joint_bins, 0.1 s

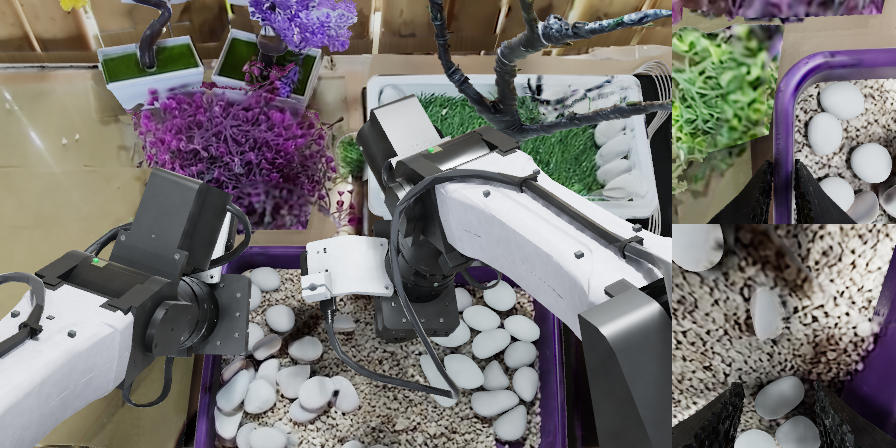R joints 25 114 77 -50 -9 -69, 325 -49 26, -2 16 -99, 100 7 -1, 48. L joints -20 91 48 -25 0 -16, 315 118 45, 35 -12 -93, -8 -99 10, 17. Camera 36 6 762, 46 0 -89, 0 -100 0

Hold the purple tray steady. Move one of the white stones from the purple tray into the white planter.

128 128 128 128 128 128 128 128 128 128 127 128 129 12
